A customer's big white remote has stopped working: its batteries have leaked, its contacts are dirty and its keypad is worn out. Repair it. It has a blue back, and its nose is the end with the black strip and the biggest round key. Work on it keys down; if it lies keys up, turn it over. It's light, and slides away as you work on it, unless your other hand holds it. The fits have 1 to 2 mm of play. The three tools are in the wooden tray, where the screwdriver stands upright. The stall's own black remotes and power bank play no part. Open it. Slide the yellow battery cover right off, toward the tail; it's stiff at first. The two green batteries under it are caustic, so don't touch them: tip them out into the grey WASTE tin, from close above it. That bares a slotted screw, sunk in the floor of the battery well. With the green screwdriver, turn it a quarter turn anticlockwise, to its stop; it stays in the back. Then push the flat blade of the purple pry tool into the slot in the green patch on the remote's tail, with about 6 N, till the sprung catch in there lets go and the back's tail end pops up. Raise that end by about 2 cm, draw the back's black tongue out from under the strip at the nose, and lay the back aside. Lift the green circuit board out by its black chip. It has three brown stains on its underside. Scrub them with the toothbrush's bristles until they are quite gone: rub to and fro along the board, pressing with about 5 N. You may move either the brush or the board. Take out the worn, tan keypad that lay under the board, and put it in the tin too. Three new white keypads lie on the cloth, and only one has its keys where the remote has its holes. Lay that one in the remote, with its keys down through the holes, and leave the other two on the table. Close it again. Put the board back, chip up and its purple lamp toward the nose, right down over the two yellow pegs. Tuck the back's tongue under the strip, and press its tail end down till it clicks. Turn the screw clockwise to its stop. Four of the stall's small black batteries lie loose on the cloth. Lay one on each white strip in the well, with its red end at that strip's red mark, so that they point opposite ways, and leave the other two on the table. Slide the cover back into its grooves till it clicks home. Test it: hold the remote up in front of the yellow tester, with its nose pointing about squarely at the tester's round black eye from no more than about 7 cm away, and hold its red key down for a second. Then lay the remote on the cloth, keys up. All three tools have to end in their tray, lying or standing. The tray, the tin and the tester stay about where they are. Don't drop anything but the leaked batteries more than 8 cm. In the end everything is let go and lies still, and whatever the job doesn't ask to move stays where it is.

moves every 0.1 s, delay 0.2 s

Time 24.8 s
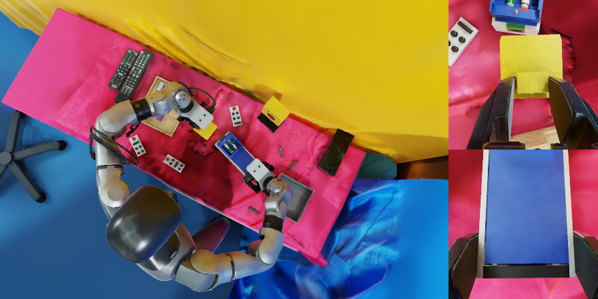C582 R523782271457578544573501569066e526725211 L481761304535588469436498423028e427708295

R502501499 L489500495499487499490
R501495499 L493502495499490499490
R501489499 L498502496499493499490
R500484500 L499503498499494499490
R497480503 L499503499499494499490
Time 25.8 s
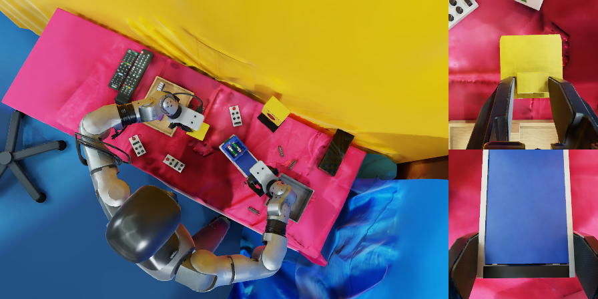C582 R526777267460582541575503566066e529721208 L475763303542588478456499410028e418707293

R500477504506499498490 L499504499499494499490
R503478502507500496490 L499504499500494499490
R503480501507500496490 L498504499500493499490
R503480501507499496490 L498505499499493499490
R503480502507499496490 L498505499499493499490
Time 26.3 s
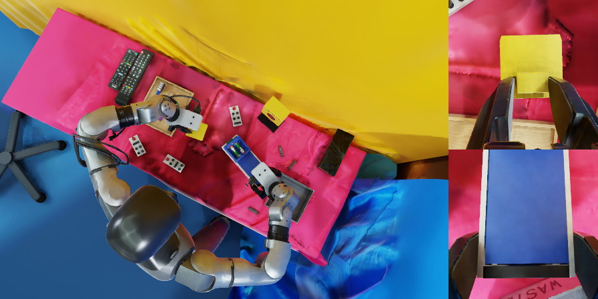C582 R529771265465584542576499565066e530717204 L474765303544588482464499407028e416707292

R502482502507499496490 L499504499499494498490
R503484501507500496490 L499503499500494498490
R505486500507500495490 L499504499500494499490
R506487500507500494490 L499505499500493499490
R507487500507500494490 L498506499499493499490
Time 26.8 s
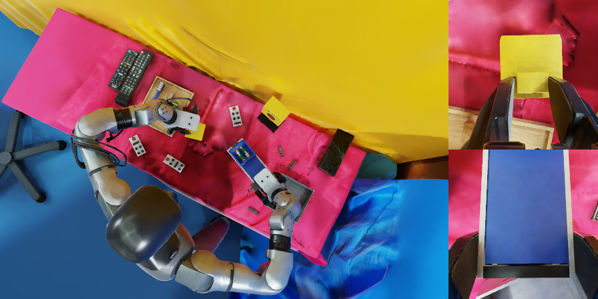C582 R533767261473585545578492562066e531713199 L473768303546588486473499404028e414708292

R507486500507500493490 L497505499499493499490
R507486500508500493490 L498505500499493499490
R502488503507499496490 L499503500499495499490
R503488504507499496490 L499503499499494499490
R504487503508499495490 L498504499500494499490
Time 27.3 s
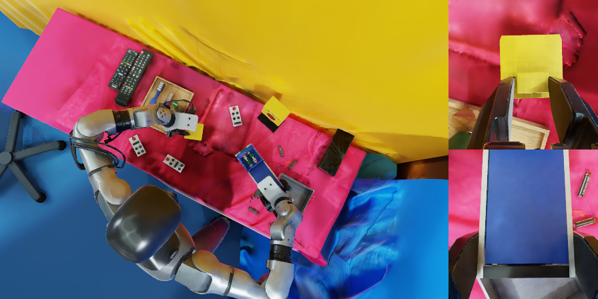C582 R538765256484586548579482559066e530710193 L471771303547588490483498401028e413709291

R508487499507500493490 L497505499500493499490
R508487500508500493490 L498505499500493499490
R507487501508500493490 L498505499499492499490
R508487500508500493490 L498505499499492499490
R504488504507499496490 L499503499499495499490
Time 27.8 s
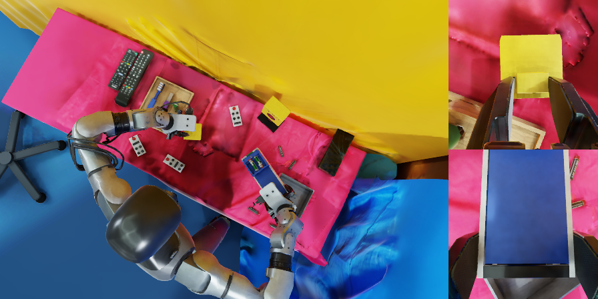C582 R542764251493586551579473555066e529706189 L470774303548588495492498400028e412709291

R504488504507499496490 L499503500500495499490
R506488503507500495490 L498504500500494499490
R509488498507501493490 L498506499499493499490
R509487500507500493490 L498505499499493499490
R508487500507500493490 L498505499500493499490
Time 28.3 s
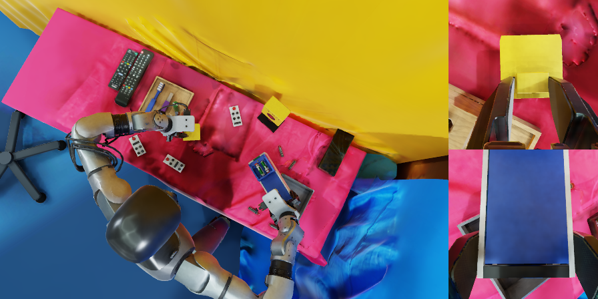C582 R547763247502585553578465552066e528703185 L469776302547588499501498400028e411710290

R509487501508500493490 L498506499500493498490
R505489503507499495490 L500503499500495498490
R505489504507499495490 L501502500499497499490
R507488502507500494490 L502502500
R510489498506501493490 L501504500
